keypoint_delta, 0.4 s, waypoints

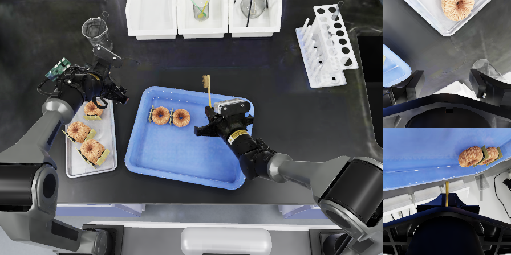R 6 760 344, -43 45 78, -90 -32 -31, 4. L -284 740 432, 1 85 53, -83 -29 47, 71. Camera 856, -6 93 36, 100 7 0

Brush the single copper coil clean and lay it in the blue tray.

R474491481463433508477429507 L463506502481541433513506470
